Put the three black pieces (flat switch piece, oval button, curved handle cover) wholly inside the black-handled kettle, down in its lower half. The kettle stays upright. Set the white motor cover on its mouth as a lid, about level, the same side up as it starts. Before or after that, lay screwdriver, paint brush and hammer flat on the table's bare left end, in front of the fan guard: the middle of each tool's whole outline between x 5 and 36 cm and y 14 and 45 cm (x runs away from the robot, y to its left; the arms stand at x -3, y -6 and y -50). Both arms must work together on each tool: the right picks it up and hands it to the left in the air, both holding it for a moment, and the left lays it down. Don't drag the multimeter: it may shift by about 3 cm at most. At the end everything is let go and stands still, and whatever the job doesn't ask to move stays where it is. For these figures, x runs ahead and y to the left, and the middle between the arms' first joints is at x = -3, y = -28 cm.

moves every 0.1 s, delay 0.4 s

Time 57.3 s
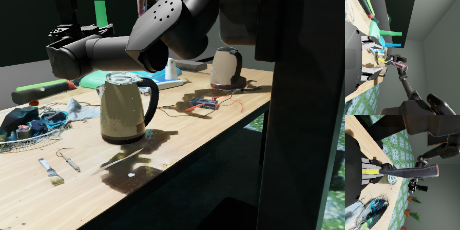C520 R475528555490536407400497509016e562488619 L450519508531482593594495467056e507516417

R481485462490511504490 L511489525
R488488470492508503490 L511491522
R492488478494505503490 L511493520
R494490490497503503490e500510492 L509495515e503506509
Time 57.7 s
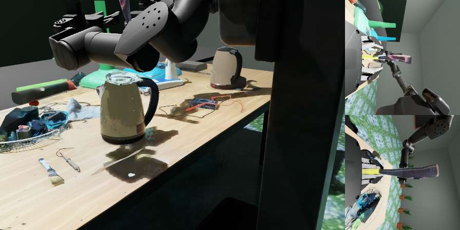C520 R462521535465518408406500535016e561497614 L455510521541475588590499457056e502519423

R498491496e501506495 L507496512e503505508
R499491500 L502497506
R499492500 L501499502
R499493500
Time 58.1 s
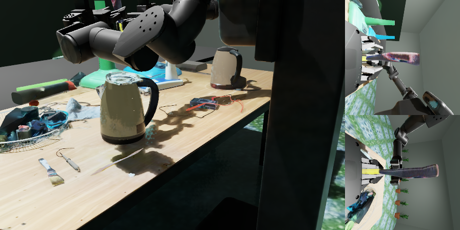C520 R458520526457511410410501543016e560501610 L459507528542475587590499457056e501521425

R499493500
R499494500
R500496500
R500497500
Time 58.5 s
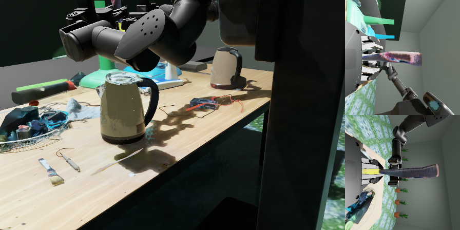C520 R458520526457510410410501544016e561503609 L459507530542475587590499457056e501521427

R500498500
hold
hold
hold
